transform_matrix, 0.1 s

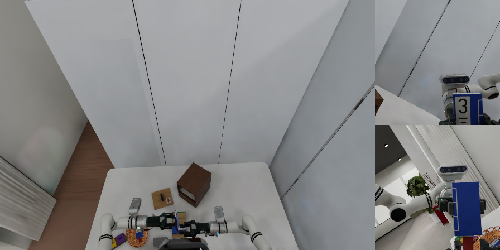R 234 11 222, 1 100 -3, 87 -2 -49, 32. L 263 48 269, -1 -100 0, -87 1 50, 42. Camera -48 -35 1271, 69 -1 -72, -4 -100 -3
right matrix: 0.493 0.870 0.006 0.234 0.026 -0.022 0.999 0.011 0.870 -0.493 -0.034 0.222; gripper: 0.032
left matrix: 0.501 -0.866 -0.011 0.263 -0.005 0.010 -1.000 0.048 0.866 0.501 0.001 0.269; gripper: 0.042

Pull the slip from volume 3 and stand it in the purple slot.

right matrix: 0.493 0.870 0.009 0.235 0.027 -0.025 0.999 0.025 0.869 -0.493 -0.036 0.222; gripper: 0.031
left matrix: 0.500 -0.866 -0.011 0.263 -0.004 0.010 -1.000 0.048 0.866 0.500 0.002 0.269; gripper: 0.029
